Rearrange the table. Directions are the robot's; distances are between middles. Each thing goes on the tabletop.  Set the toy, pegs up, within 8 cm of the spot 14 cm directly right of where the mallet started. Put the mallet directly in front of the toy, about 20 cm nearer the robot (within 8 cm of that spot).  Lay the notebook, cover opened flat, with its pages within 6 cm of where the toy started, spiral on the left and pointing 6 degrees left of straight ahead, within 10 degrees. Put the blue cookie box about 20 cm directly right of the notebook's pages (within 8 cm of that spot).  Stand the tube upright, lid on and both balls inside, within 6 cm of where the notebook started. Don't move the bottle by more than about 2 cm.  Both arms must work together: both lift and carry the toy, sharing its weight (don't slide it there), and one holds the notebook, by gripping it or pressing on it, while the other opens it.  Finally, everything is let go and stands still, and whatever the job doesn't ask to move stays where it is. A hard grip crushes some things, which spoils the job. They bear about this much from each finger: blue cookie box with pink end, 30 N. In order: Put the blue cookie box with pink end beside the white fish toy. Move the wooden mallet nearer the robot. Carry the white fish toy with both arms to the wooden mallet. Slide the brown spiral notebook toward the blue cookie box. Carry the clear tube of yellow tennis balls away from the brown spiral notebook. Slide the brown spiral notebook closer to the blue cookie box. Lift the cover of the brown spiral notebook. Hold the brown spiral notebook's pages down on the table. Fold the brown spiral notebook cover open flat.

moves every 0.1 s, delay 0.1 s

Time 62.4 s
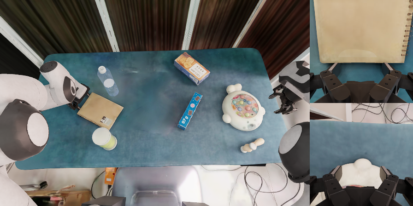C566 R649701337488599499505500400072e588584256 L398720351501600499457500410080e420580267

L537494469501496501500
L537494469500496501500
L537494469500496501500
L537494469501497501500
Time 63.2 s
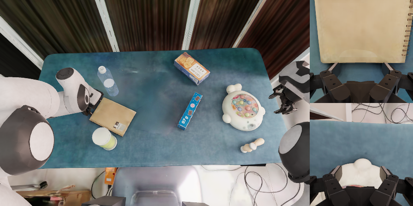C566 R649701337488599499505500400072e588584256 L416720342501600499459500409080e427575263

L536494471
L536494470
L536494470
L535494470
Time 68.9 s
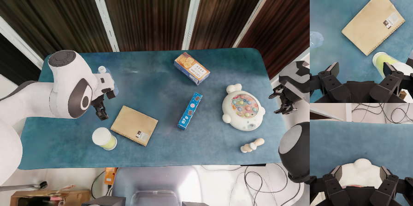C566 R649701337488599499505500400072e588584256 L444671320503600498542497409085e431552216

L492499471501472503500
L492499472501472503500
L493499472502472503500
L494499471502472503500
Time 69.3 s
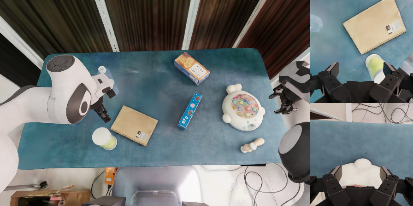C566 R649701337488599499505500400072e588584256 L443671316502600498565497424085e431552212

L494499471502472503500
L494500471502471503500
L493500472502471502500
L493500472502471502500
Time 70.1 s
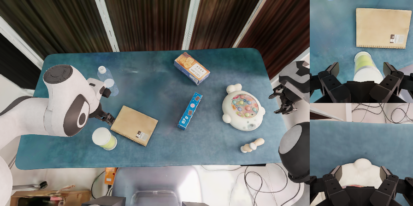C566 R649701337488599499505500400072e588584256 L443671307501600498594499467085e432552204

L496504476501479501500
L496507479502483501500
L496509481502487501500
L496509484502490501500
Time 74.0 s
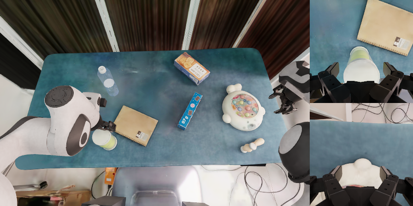C566 R649701337488599499505500400072e588584256 L442680299500600502599500488085e433552200

L500532496
L499525494
L499518491
L498513489
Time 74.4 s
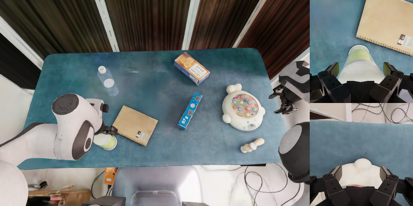C566 R649701337488599499505500400072e588584256 L441687297500600501599500488085e433552205

L498511488
L498509487
L499506490
L500503493
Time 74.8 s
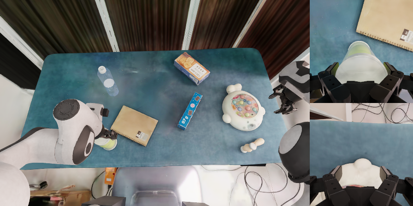C566 R649701337488599499505500400072e588584256 L441690293500600500599500488085e433552205

L501500497500500500475
L501499499500500500475
L501499500500500500478
L501499500500500500483
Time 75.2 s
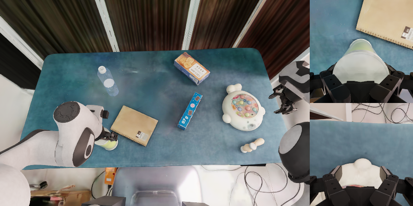C566 R649701337488599499505500400072e588584256 L441691292500600499599500488077e433552204

L501498500500500500483
L501498500500500500484
hold
hold
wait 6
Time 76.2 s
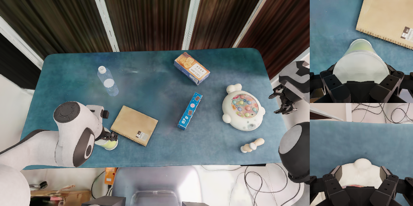C566 R649701337488599499505500400072e588584256 L441691292500600500599500488077e433552204

L500494499
L500488499
L500477500
L501468501
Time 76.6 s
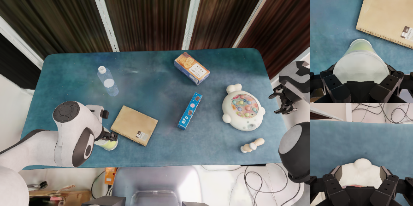C566 R649701337488599499505500400072e588584256 L441689291499600499599501488077e433552201

L501472503
L502479504
L502489504
L502497504
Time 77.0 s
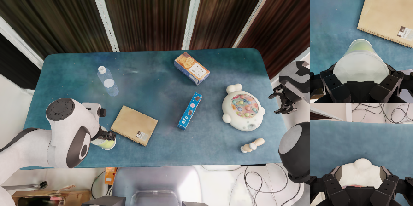C566 R649701337488599499505500400072e588584256 L440682291499600500599501488077e433553194

L502500504
L502501503
L502501503
L502501504
L502501504
L502501504
L502501504
L502501504
L502501504
L502501504
R499490500500500500473 L499501510
R499479501500499500473 L495502516499499499490
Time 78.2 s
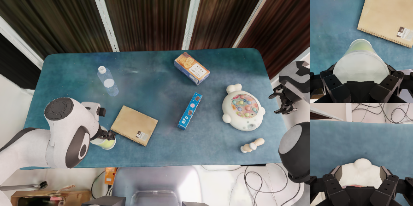C566 R649701337488599500505500400072e587584255 L440681292499600500599501489077e433553194

R492466502500497501474 L489503525499497499490
R485457502500495502488 L482504533499496499490
R485463500500495503500 L483505530499497500490
R479470500500493503500 L480506535499497500490
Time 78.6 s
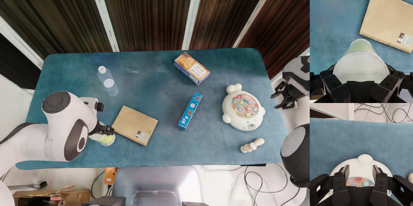C566 R646691339487599501508502400045e586580253 L438680298501600500600500493077e433552199

R474479500500491504500 L477507539499497501490
R471486500500490505500 L476506540500497501490
R463492503501487506500 L472506544500497501490
R457495505502485507500 L471507547500497502490
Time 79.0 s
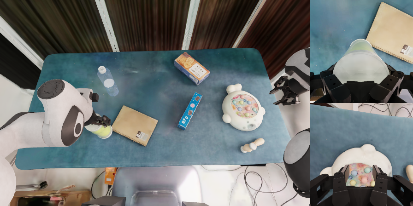C566 R639686341484599502517504401045e583577251 L433680307502600500600498499077e432552209

R455497506502485507500 L471507546500497502490
R452497507503485508500 L471507547500497502490
R450497507503484508500 L471507547499497502490
R451496507504485509500 L471506545499497503490
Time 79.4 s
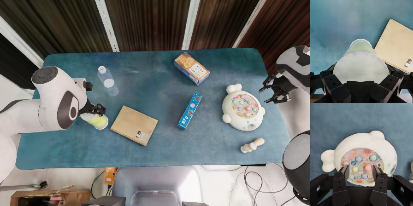C566 R626686343479598501532508406045e581575250 L426681319502600501600498505077e430553220

R450496508504485509500 L471506544499497503490
R450495508505485509500 L472505542499496503490
R451495508505485509500 L474505540499496503490
R450496509505485509500 L476504535499496503490
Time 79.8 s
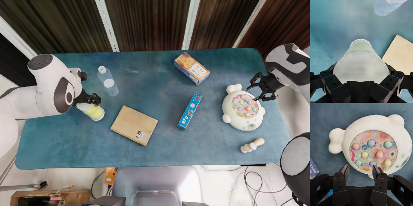C566 R612686346472596501546514413045e579574250 L419681331502600501600498509077e428555230

R450496509505485510500 L478504532499497503490
R451496509505485509500 L479504528499497503490
R451496509505485509500 L482506523499498503490
R451495509505485509500 L484507519499498503490
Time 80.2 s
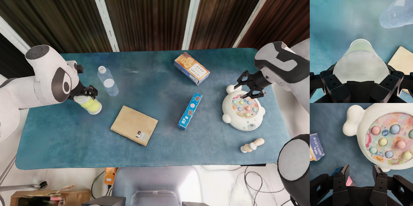C566 R598686349466594500558522422045e577573250 L415682339502600501599497512077e427558237

R452495509506485510500 L486508516499498503490
R452495509506485510500 L488511511499499503490
R452495509506485510500 L489513508499500503490
R453495509506485509500 L490514505
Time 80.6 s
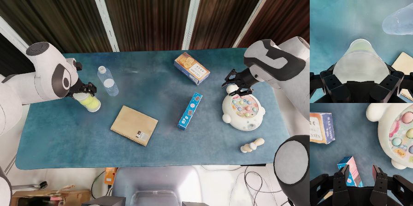C566 R584685352459591500568531434045e576573250 L414684342503600500599498514077e426560241

R452496510506485509500 L491514504
R451497512506485510500 L491514504501500503490
R452498512506486510500 L492513505501500503490
R452499513507486510500 L492512505501500503490
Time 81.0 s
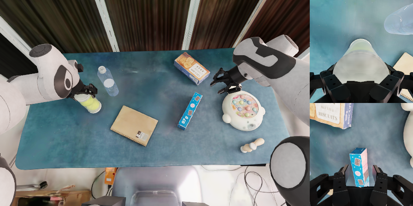C566 R569684354453588498576539447045e574573251 L413687342503600499599498514077e426561244

R453501514507486510500 L492512505501500503490
R454502515507486510500 L492512505502500503490
R454503517507486510500 L492509505502500503490
R453503519508486511500 L492507505502500503490
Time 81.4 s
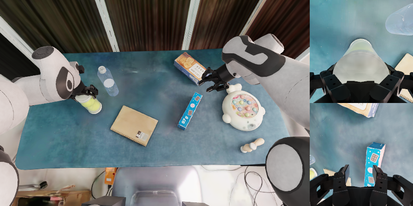C566 R555683355448585496580547462045e572574252 L413690342503600498599498514077e426562245

R455502521508487511500 L492504504502500503490
R454502524508487511500 L492503504502500503490
R454502525509487511500 L492502504502501503490
R455502526509487511500 L493502503501501503490
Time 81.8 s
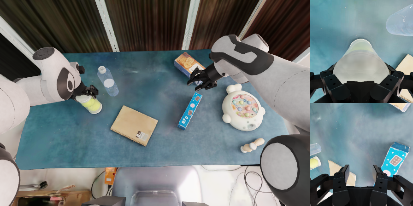C566 R541684357442581494580555478045e571576255 L413690342503600499599498514077e425562246

R454504526509487511500 L493502503501501503514
R454506526509487511500 L493502503501501503509
R459506525508489511500 L493502503501501503509
R462515525508490511500 L493502503501501503500
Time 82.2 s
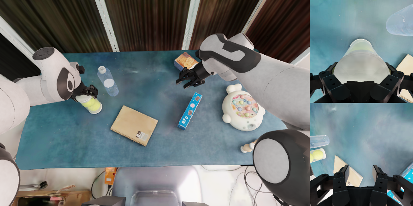C566 R527685359438578491578562494045e570580259 L413690342502600499599498514085e425562246

R464522525508491510500 L493503503
R471523523506494509500 L495503502
R475531522505495508500 L496504501
R479537521505496508500 L498504501
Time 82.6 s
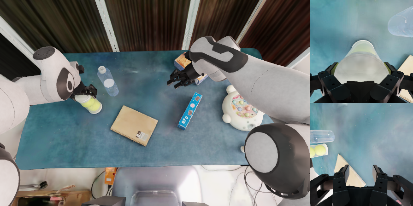C566 R518691361435575489575566505045e569585264 L412690343500600499599500513085e425562246

R484535521504497507500 L498504501
R488538520503499507500 L499504495
R491539519503500506500 L499504489
R494535518502501505500 L500504483
